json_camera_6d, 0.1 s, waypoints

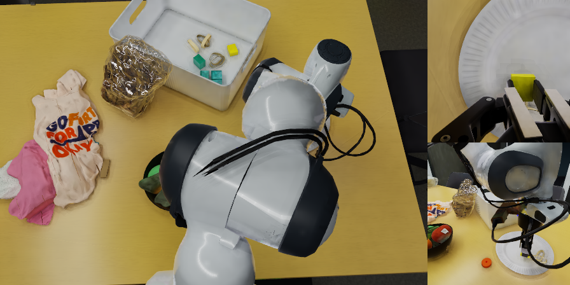R 241 -51 1080, 0 38 92, -28 -89 37, 26. Camera 1014, 0 -40 -92
{"arm": {"position": [0.241, -0.051, 1.080], "rotation": [-0.959, 0.263, -0.106, -0.283, -0.886, 0.368], "gripper": 0.026}}

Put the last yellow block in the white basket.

{"arm": {"position": [0.239, -0.064, 1.027], "rotation": [-0.965, 0.241, -0.103, -0.262, -0.884, 0.387], "gripper": 0.000}}
